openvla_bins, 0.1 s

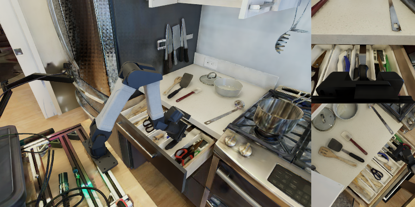R 123 190 940, 55 29 78, 67 41 -62, 23. Camera 601, -1 -82 -57

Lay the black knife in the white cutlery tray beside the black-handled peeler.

125 134 129 125 126 131 0
